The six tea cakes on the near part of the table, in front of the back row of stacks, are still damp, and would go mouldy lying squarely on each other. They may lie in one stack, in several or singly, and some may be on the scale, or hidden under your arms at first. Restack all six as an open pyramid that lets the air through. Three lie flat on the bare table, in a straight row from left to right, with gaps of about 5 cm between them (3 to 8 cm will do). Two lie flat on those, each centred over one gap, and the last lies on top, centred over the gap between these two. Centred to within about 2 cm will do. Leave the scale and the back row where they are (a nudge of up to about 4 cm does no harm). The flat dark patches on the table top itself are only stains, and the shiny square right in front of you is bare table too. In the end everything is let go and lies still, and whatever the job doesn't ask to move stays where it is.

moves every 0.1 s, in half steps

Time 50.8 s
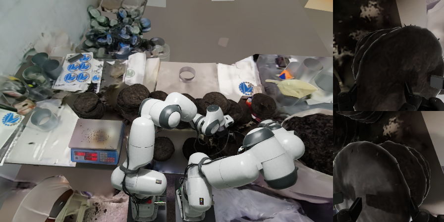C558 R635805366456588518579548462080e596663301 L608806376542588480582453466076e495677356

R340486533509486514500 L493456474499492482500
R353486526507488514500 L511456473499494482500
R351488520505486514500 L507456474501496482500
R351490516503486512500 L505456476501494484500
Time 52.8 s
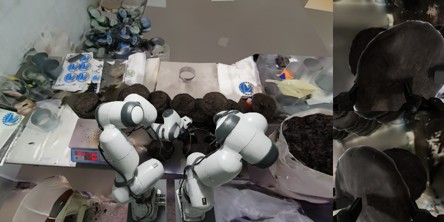C558 R574805376452587508585549482080e572650312 L545808376545589488588454487076e454663345

R348504496499484510500 L491458513509496483500
R352512496499484510500 L497468514509496481500
R354520496499484510500 L501478516509498481500
R358532496499484510500 L507492520511498481500
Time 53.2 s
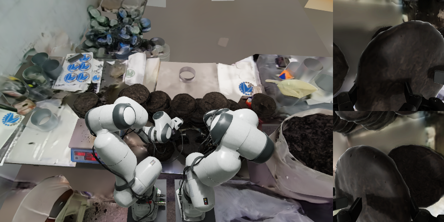C558 R561807377452588505587548487080e569650315 L531810376545589490588454492076e447662341

R360544498497486512500 L509504524511498481500
R364554502497488512500e559544559 L514518527511498481500
R370562503497490514500e570556568 L518528529509498481500
R378570505497490514500 L530536528507500480500
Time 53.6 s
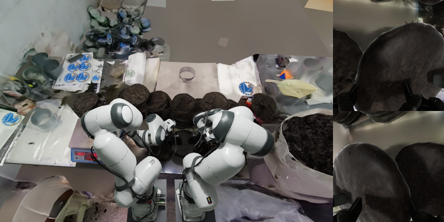C558 R550813377453588502588547492080e572652320 L521815377544590493590456494076e444664341

R388572504497492514500 L540544528507500480500
R398568504497492514500 L555544525507502480500
R406562503497492514500 L570542526507504480500
R416554501497492514500 L584534525507504480500
